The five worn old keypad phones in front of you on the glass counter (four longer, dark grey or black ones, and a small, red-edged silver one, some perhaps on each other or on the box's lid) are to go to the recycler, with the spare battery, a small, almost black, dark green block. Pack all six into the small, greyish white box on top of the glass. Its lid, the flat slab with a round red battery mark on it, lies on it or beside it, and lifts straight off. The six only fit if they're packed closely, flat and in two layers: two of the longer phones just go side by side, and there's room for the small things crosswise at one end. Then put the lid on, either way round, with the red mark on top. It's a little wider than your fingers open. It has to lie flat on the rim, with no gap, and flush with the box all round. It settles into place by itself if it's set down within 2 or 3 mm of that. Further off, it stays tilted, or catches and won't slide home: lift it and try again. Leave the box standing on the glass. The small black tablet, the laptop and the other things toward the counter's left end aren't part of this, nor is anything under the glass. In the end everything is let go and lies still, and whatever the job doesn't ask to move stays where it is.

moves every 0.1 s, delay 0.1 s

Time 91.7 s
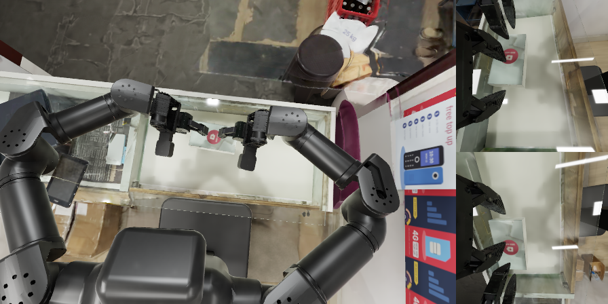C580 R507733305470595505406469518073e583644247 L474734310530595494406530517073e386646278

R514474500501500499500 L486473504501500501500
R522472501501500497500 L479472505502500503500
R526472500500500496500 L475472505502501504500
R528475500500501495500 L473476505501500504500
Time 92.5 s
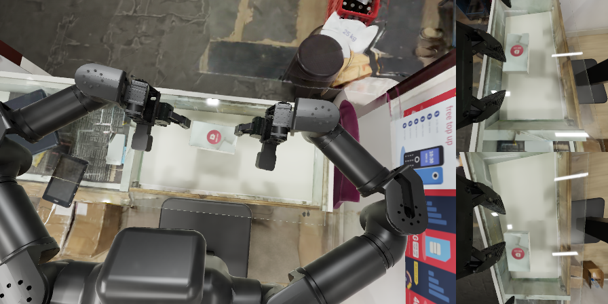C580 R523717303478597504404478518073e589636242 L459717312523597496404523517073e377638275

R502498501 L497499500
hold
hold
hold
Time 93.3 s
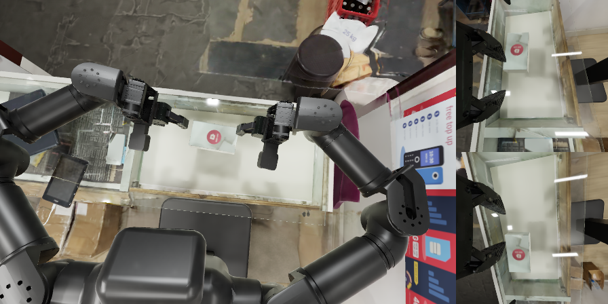C580 R524717303478598504404478518073e589636241 L458717312522597496404523517073e376637275

hold
hold
hold
hold
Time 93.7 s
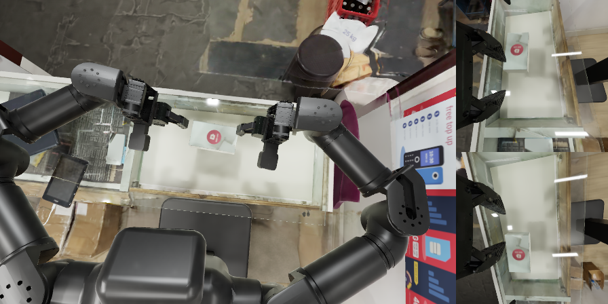C580 R524717303478598504404478518073e589636241 L458717312522597496404523517073e376637275

hold
hold
hold
hold
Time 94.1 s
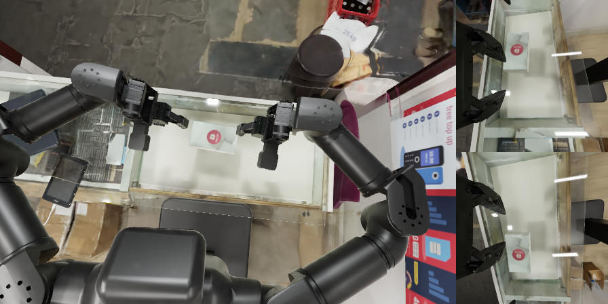C580 R524717303478598504404478518073e589636241 L458717312522597496404523517073e376637275

done
